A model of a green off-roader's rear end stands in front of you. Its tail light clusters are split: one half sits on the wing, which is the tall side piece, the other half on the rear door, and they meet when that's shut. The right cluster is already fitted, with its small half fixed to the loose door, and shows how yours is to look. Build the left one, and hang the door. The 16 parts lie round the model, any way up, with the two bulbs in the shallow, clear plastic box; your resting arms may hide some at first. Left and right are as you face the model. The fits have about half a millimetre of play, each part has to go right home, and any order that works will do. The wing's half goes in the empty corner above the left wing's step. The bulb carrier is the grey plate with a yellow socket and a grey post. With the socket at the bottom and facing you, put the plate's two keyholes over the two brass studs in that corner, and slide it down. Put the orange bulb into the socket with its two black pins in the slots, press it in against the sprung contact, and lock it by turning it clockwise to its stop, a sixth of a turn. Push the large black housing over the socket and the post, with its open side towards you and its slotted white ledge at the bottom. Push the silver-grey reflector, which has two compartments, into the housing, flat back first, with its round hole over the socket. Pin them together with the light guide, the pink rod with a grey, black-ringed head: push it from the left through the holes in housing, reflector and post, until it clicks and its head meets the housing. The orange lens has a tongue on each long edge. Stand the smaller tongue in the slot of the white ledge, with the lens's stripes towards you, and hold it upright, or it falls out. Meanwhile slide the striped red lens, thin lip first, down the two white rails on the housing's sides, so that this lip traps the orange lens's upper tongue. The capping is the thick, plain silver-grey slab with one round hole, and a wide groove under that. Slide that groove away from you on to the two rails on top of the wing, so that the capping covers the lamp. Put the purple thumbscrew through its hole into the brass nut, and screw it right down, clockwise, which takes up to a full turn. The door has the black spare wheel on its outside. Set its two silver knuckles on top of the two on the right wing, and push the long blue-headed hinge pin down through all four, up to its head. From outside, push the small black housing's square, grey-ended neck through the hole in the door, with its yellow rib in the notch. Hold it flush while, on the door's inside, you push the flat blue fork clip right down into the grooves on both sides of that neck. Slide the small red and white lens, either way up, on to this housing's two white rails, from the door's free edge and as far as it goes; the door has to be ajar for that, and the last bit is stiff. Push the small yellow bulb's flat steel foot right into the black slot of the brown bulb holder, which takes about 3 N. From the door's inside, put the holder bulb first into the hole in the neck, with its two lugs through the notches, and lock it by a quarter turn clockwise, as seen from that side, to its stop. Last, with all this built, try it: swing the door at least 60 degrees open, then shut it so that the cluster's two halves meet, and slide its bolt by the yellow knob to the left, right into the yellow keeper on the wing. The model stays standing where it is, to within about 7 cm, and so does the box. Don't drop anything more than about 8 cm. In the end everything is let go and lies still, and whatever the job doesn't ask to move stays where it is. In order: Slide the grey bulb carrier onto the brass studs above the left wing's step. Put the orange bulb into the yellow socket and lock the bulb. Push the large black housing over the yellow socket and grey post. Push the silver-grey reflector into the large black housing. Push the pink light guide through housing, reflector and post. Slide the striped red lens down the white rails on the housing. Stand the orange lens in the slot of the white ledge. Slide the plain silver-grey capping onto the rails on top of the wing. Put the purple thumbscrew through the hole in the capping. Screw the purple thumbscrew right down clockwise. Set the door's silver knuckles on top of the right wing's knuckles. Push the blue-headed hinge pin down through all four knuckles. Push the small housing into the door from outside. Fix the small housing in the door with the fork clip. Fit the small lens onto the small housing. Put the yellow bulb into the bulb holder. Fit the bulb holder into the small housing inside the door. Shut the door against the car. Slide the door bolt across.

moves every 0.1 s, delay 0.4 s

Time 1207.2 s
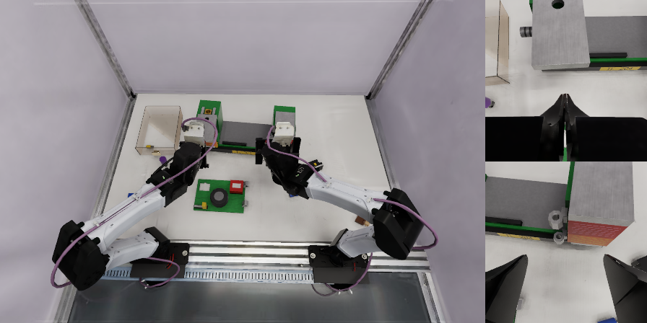C560 R529699378499536593600492504089 L470697373515537592599499484000

L501506511
L502503511
L503500510
L503497508502502500500
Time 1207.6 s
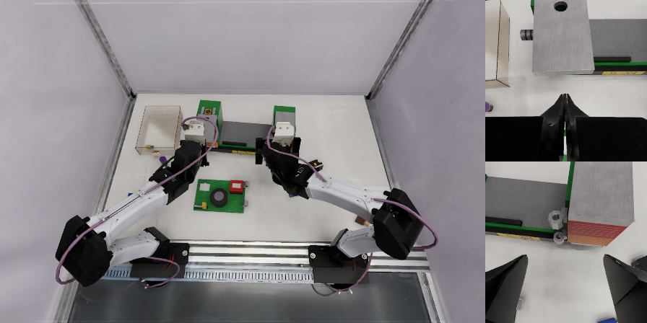C560 R529699378499536593600492504089 L470698375515537592599499484000

L503495506503502500500
L502493505503502500500
L502495505502502500500
L502496504
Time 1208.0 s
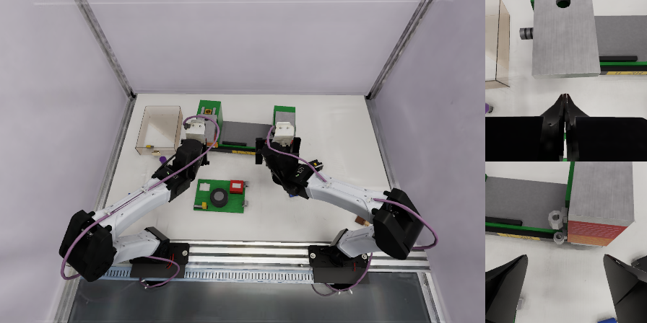C560 R529699378499536593600492504089 L470700377514538591599500485000

L501496503
L501497503
L501498502
hold
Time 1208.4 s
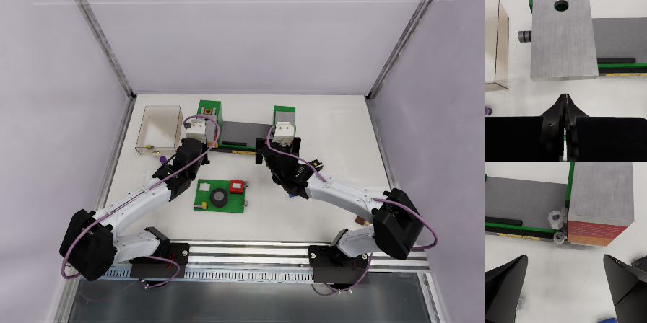C560 R529699378499536593600492504089 L470700377515537592599500484000

hold
hold
hold
L500500502
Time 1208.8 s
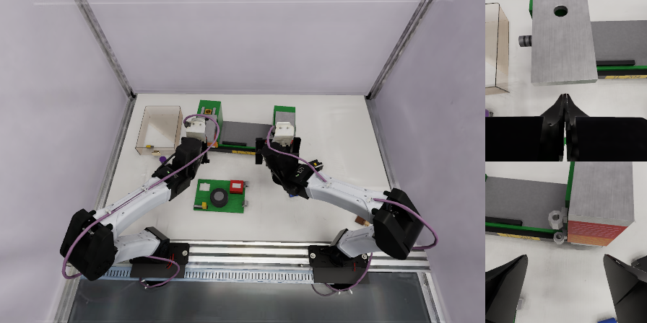C560 R529699378499536593600492504089 L470699378516536592599500483000

L500500504
L500500506
L500500507500501500500
L500499507
L500498507
L500498507
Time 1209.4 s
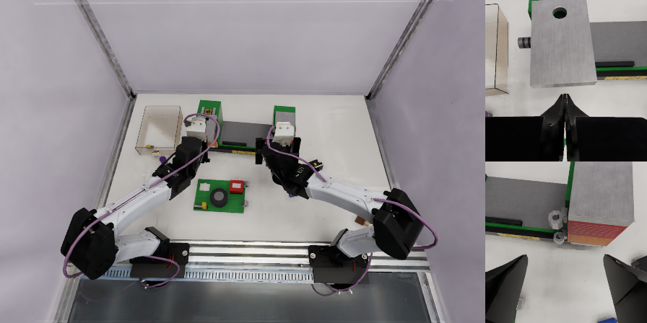C560 R529699378499536593600492504089 L470699379516536592599500483000

L500498507
L499498508
L498497508
L500497506
